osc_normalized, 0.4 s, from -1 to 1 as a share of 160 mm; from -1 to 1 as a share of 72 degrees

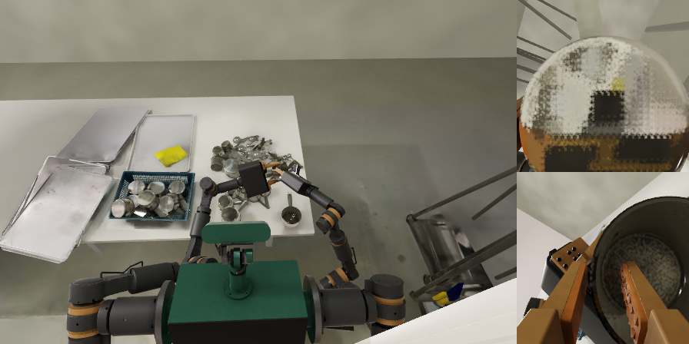R 520 -156 289, 74 64 -20, 28 -56 -78, 17. L 540 -152 256, 16 -96 21, 42 26 87, 66. Camera -163 -27 1265, 57 -4 -82, -4 -100 2

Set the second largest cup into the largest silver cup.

[0.000, 0.000, 0.000, 0.000, 0.000, 0.000, 1.00, 0.000, 0.000, 0.000, 0.001, 0.000, 0.000, -0.52]
